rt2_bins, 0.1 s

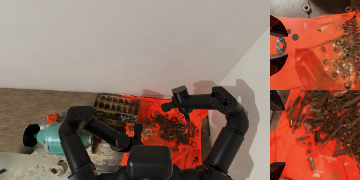R 413 -310 91, -7 -34 -94, 99 13 -12, 105. L 180 39 56, -2 0 -100, -15 -99 0, 39. Camera 16 56 1249, 45 -2 -89, -5 -100 0

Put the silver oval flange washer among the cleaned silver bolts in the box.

0 128 128 128 128 128 128 1 133 129 129 128 126 129 255
